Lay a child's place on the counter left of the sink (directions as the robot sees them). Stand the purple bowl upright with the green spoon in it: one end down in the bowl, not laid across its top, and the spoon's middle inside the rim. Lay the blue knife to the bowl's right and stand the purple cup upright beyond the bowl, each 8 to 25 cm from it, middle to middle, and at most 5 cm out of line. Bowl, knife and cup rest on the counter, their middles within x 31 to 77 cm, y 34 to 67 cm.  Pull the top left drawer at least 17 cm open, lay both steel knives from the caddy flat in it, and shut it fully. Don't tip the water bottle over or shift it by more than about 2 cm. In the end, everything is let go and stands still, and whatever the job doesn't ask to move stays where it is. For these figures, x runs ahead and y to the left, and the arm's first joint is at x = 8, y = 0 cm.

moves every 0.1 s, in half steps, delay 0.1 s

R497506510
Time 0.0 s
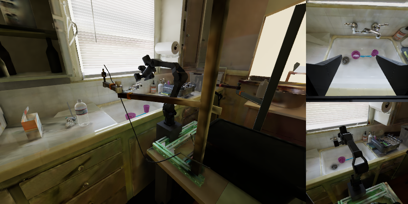C520 R474547517448564557573499568087

R490522534498504499500
R483546570497510497500
R480570602495514496500
R484596623493516496500
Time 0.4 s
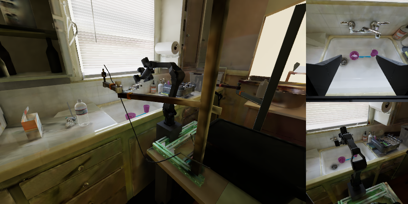C520 R472554526451565558576499565087

R493620634491520495500
R509640636492520493500
R522654630492520493500
R534656615493520496500
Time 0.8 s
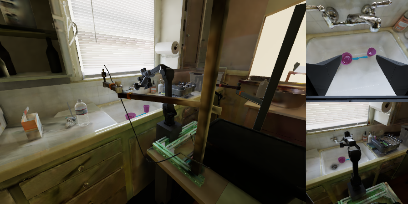C520 R472580552462571560584499554087

R543650594492518498500
R546632570492516498500
R538604547494512498500
R522564525496506499500
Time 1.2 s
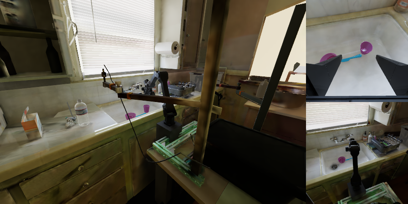C520 R482609569472575560590499543087

R509524511
R501504502
hold
hold
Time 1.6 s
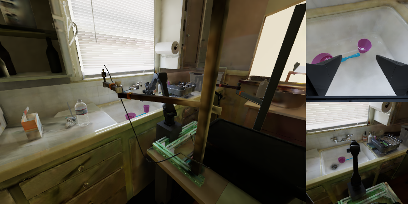C520 R484615571473576560591500541087

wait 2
R499508510
R500532534502504501500
R505558560502508501500
R512578572502510501500
R514578565502508501500
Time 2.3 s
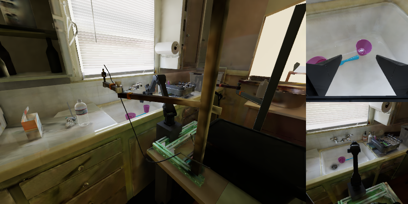C520 R484623578475575561592500539087

R510554543502506501500
R504522520
R500502506
hold
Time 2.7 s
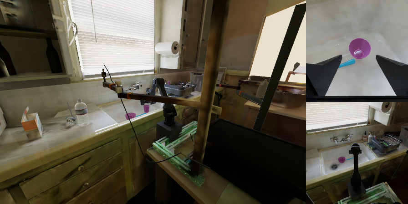C520 R486632585477575562594500535087

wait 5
R500510508
R497518516
R499518516
R499518516
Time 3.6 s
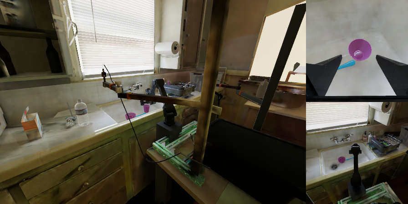C520 R485634587477575562594500535087

R499522516
R497518516
R497516516
R495516517
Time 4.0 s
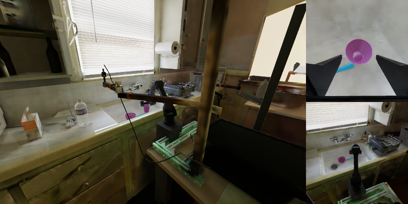C520 R485638590477575562594500535087

R493518517
R495514515
R495514511
R497512510
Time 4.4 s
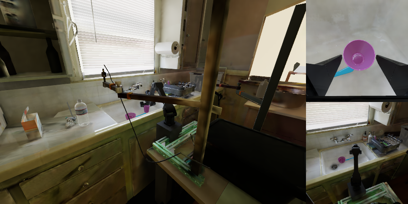C520 R484641593477575562594500535087

R497510510
R495510509
R498506506
R501504504
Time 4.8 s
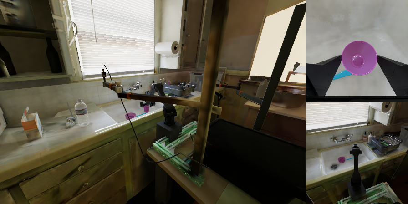C520 R484643595477575562594500535087

R498504506
R499504504500500500480
R500502500500500500480
R500500500500500500493
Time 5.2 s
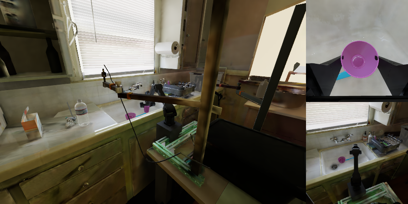C520 R484644596477575562594500535073

R500500500500500500495
R500500500500500500495
R500500500500500500495
R500488500500500500505
R501478498
R501468498
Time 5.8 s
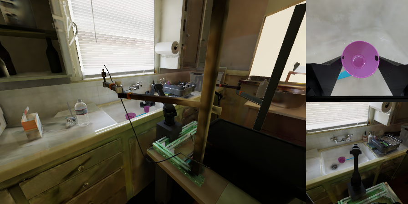C520 R484643596477575562594500535071

R500472500
R500486500
hold
hold
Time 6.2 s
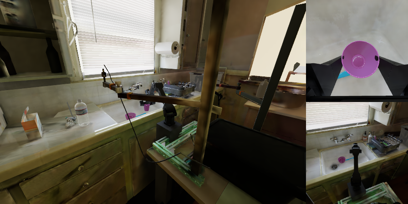C520 R484639596477575562594500535071

hold
R502490492
R512468474
R523446451
R530434436500502500500
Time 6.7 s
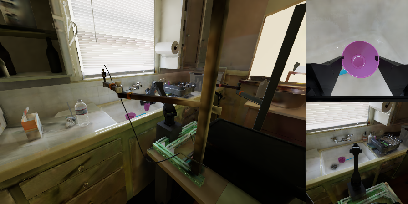C520 R485635592477575562594500535071

R528442433
R521464452
R511486476
R504496495
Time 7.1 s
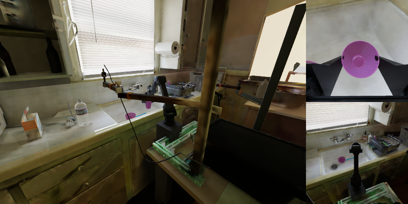C520 R490625582478575562594500534071

hold
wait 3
R487496494
R453486477500492500500
R406470453500478500500
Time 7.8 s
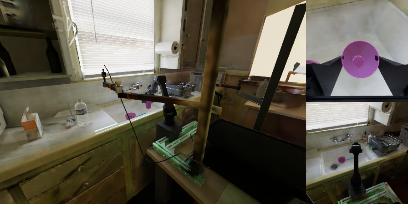C520 R488624581477575562594500535071

R367458422500468500500
R341448391499460502500
R325440360500454500500
R324436328500450500500
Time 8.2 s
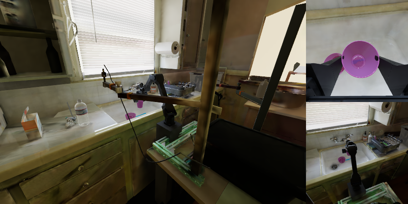C520 R461615564463575555583500555071

R334434302500446500500
R356436283500446500500
R384438275500446500500
R413444275500448500500
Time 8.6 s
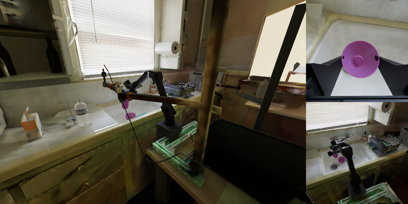C520 R429602524445575538557500582071

R442450290500452500500
R466456314501456498500
R483464347500464500500
R495476384500474500500
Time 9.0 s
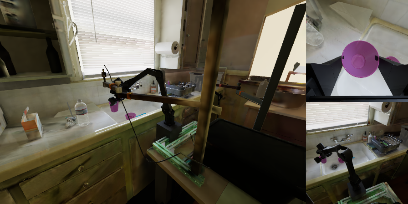C520 R417591484436575518528500596071

R500486431500484500500
R502496473500494500500
hold
hold
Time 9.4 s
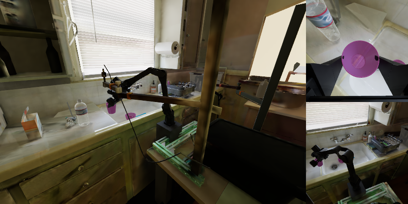C520 R417589472434575512518500598071

hold
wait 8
R494498500
R482496499501496498500
R465494500501490498500
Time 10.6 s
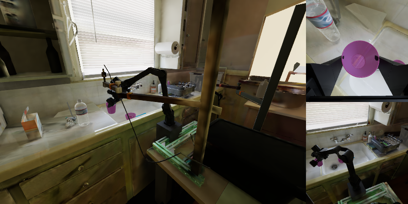C520 R416589472434574512518500598071

R448492501501486498500
R435492501501484498500
R424494502501482498500
R420498501501478498500
